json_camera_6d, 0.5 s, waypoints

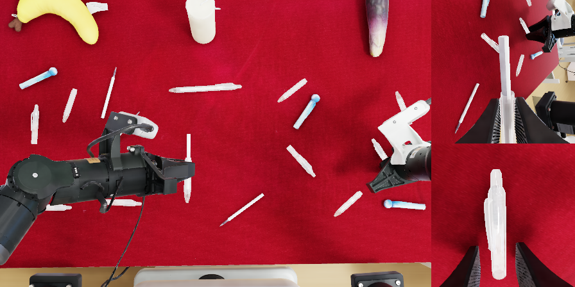R 352 42 831, 1 6 100, 84 -53 3, 26. L -49 38 647, 81 -6 58, 58 15 -80, 10. Camera 853, -1 -5 -100
{"right": {"position": [0.352, 0.042, 0.831], "rotation": [-0.535, -0.843, 0.058, 0.845, -0.534, 0.030], "gripper": 0.026}, "left": {"position": [-0.049, 0.038, 0.647], "rotation": [0.038, -0.986, -0.160, 0.582, 0.152, -0.799], "gripper": 0.010}}

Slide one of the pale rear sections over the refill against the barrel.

{"right": {"position": [0.352, 0.042, 0.836], "rotation": [-0.536, -0.843, 0.056, 0.845, -0.535, 0.028], "gripper": 0.023}, "left": {"position": [-0.049, 0.038, 0.647], "rotation": [0.039, -0.986, -0.160, 0.582, 0.153, -0.799], "gripper": 0.000}}
